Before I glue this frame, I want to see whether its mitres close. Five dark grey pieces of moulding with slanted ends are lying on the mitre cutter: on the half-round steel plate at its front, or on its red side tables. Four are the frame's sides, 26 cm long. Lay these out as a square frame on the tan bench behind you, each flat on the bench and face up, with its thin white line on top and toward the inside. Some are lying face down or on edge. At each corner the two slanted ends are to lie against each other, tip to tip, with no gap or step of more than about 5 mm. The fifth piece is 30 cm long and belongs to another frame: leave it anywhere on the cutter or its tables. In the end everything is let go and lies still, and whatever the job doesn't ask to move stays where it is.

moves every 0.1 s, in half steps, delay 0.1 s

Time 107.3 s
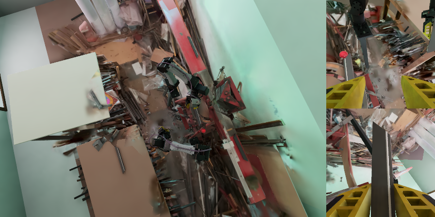C580 R497825268491568573424448539027 L558802309490562422401488503048

R438526459483504528490 L503532576531502503500
R435526456480504529490 L497530587530502505500
R424530447479504533490 L501528599534500507500
R441526458484504526490 L489524575527504508500
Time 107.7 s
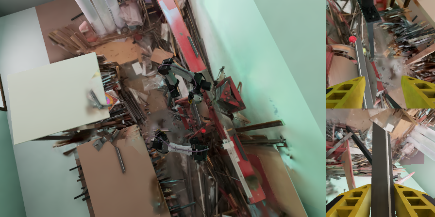C580 R489828263483572567431443543027 L564805321495571430401490497048

R439528451479504526490 L480522574529506509500
R433528445476504529490 L479524582531504510500
R427530440475504531490 L485522591531500510500
R421532431473504532490 L486526593536500507500
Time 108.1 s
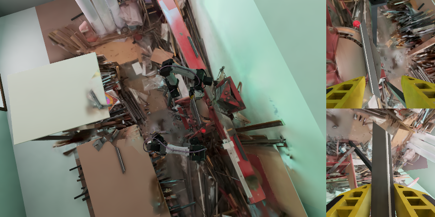C580 R481831256475575561438439549027 L566806332498579438401492494048

R423532428471506532490 L484528592538500508500
R425530428469506531490 L482528587536498507500
R427530423467506530490 L482528592538496508500
R428530419467506530490 L480528593540494509500
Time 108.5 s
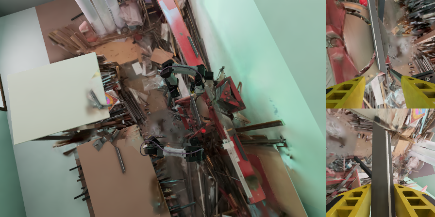C580 R472834247466578552446439558027 L569809345503587452401497488048

R431530418465506530490 L478526590540494509500
R430530413463504529490 L475522593539494511500
R431530412464504527490 L470518596540494513500
R431528412464506527490 L466516594538494512500
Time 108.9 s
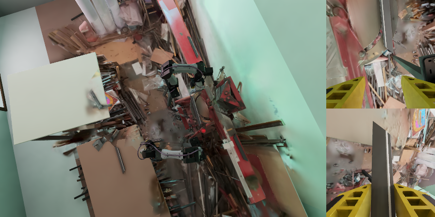C580 R465837238459581542453441566027 L570812356507594466402501482048

R433528406463506524490 L460512594539494517500
R436528403459506523490 L454510594538494519500
R439526402459504523490 L450508592538494519500
R442526401457504522490 L453504589535496520500
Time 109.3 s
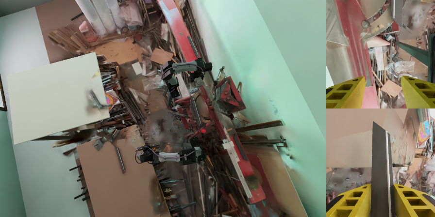C580 R456841224451582529460449576027 L569814373508599487403504474048

R445526398458504520490 L456500586533496521500
R446526394457504518490 L462498584531496520500
R448524390457504518490 L475498582526498521500
R452522390456504515490 L486502582522498521500
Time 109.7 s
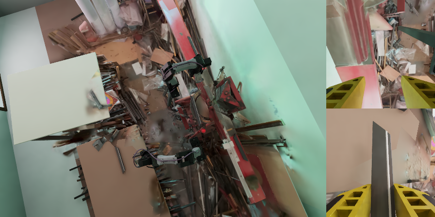C580 R450844211445582515463460584027 L568813386505600502405505470048

R455522389454502514490 L498500583519500518500
R459522390455502513490 L507504582516500515500
R463522390455502511490 L514504580515502512500
R466522388456502509490 L519506580513502511500
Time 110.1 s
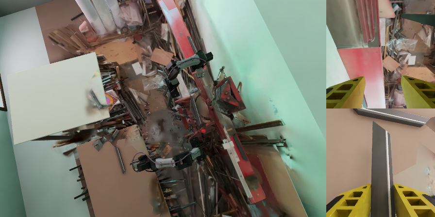C580 R446846197442581501466474590027 L572813400502599512406506467048

R470516409465502508490 L508506559509502510500
R471520418467500507490 L505508560507502509500
R471524425468500505490 L503510565506502511500
R469530420468500505490 L507512578508500512500
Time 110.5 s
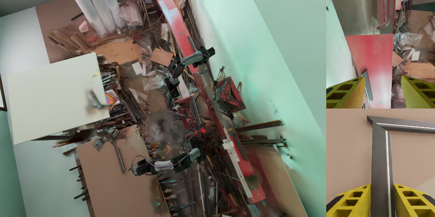C580 R443848187440580491466486593027 L577813410503599516406508466048

R475528431473500505490 L503514559506502513500
R474532439477500504490 L499518559506502513500
R469536447480500503490 L496516567506500513500
R460542453481500506490 L495520580506498513500
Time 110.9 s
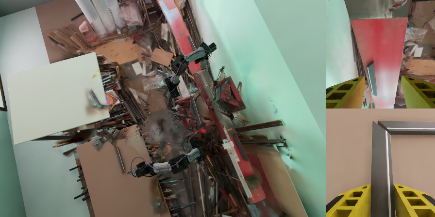C580 R441851181440579485467493594027 L580815420502598520407510466048

R469538458483498504490 L491520563506500513500
R474540467488498504490 L488522560506502513500
R471540474490498503490 L487522563506502513500
R464542478490500505490 L488524581506498513500
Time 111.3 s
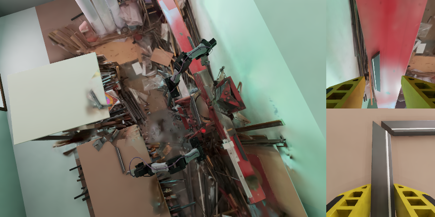C580 R437857178441578482467497594027 L583817433502597525407511464048

R471536480492500505490 L486526565503498514500
R478536485492500503490 L481532561503500514500
R481532488492500503490 L479534556503500514500
R478528490492500505490 L476536562503500514500
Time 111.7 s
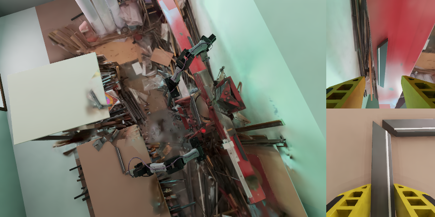C580 R435861177441578481466497594027 L583820443501596529408512463048

R481526488492500505490 L478534552503500514500
R483524489492500503490 L479534539501500515500
R484520492494500504490 L479532528499500513500
R484516492494500504490 L478532524499500513500
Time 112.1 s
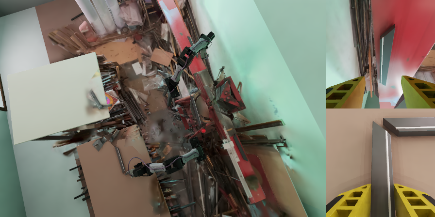C580 R434863177440578480466498594027 L583824452499595532408512462048

R486518492494500504490 L476532519498500512500
R486518492494500504490 L476532512497500514500
R488518493494500504490 L477530509495500513500
R488518491494500504490 L477532504495500513500
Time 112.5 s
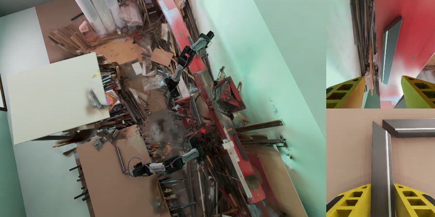C580 R434863177440578480466498594027 L583826456499594534408513462048

R488518491494500504490 L476534501495500513500
R492516493 L477536500495500513500
R493510495 L474536494492500514500
R495498496 L471536491490500515500
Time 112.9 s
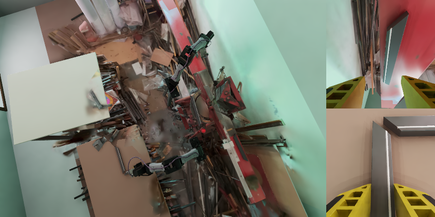C580 R433865176439577479466499594027 L584827458500593536408514463048

R496496499 L469536486490500515500
L469532486490498515500
L471530487490498515500
L470530484490498515500
